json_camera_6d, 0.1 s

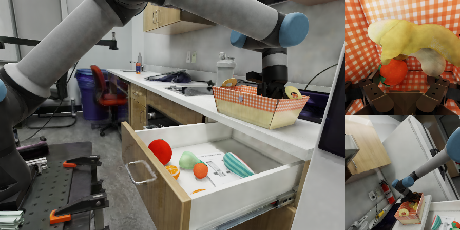R 331 2 616, -5 99 -13, 89 11 44, 80. Camera 388, 5 -96 -27
{"arm": {"position": [0.331, 0.002, 0.616], "rotation": [-0.453, 0.092, 0.887, 0.890, 0.107, 0.444], "gripper": 0.080}}

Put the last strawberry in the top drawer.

{"arm": {"position": [0.331, 0.002, 0.616], "rotation": [-0.458, 0.098, 0.884, 0.888, 0.104, 0.448], "gripper": 0.039}}
